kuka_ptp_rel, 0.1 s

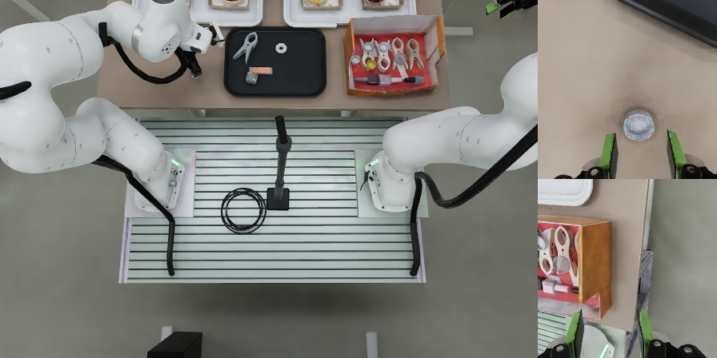R joints 17 -25 -50 -124 1 98 -30, 366 -620 235, 0 38 -93, 3 -93 -38, 51. L joints -38 -32 13 -166 10 135 29, 293 267 46, 0 0 -100, -88 -48 0, 47. Camera -315 8 1108, 22 1 -98, 1 -100 -1

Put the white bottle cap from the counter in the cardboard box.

R: GRIP(50.9)
L: PTP_REL {A1 0.00, A2 0.59, A3 0.02, A4 -0.18, A5 0.01, A6 0.78, A7 0.00}
L: GRIP(46.7)
